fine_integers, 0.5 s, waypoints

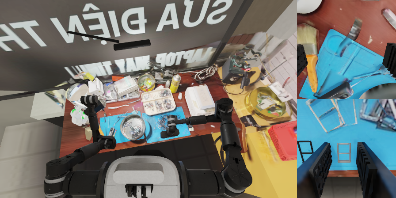R 298 -187 17, 0 0 -100, 16 -99 0, 26. L 485 415 113, 2 -4 -100, 64 -76 4, 80. Camera 72 -38 1249, 43 2 -90, 0 -100 -2
29768,-18711,1717,-31292,-2502,-56,2628,48457,41497,11339,29127,10656,67,8000

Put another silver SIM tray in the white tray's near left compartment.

29755,-18695,1623,-31288,-2584,-96,1790,48431,41700,11316,29126,10657,66,8000
